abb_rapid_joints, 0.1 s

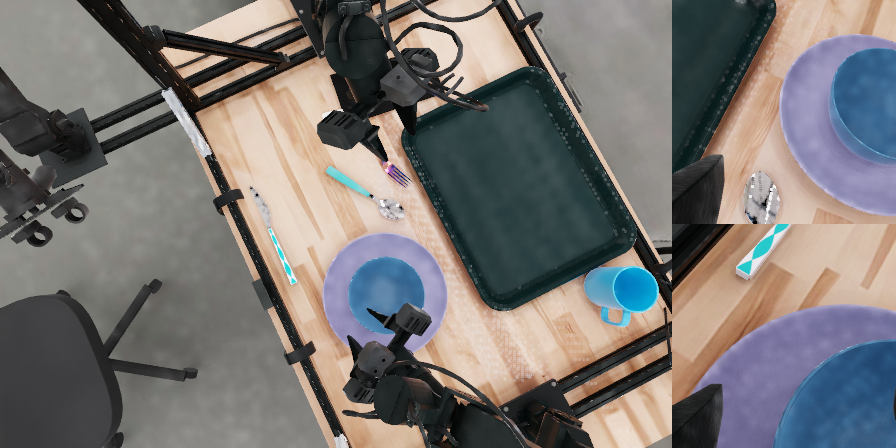R joints 42 85 52 -11 16 2, -228 -129 139, -24 69 -69, 86 47 17, 56. L joints -21 77 83 -53 -22 -36, -71 105 303, 12 -72 -69, -93 -32 17, 55. Camera -225 -14 832, 5 10 -99, 90 -44 0
T_ROB_R: MoveAbsJ [42.2,85.3,51.7,-11.3,15.8,1.6], vmax, fine, tool0;
T_ROB_R: g_MoveTo 55.7;
T_ROB_L: MoveAbsJ [-20.7,76.9,82.8,-52.6,-21.9,-36.3], vmax, fine, tool0;
T_ROB_L: g_MoveTo 55.5;

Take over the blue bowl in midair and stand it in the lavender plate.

T_ROB_R: MoveAbsJ [42.3,81.5,56.2,-19.7,15.8,1.6], vmax, fine, tool0;
T_ROB_R: g_MoveTo 56.1;
T_ROB_L: g_MoveTo 56.2;
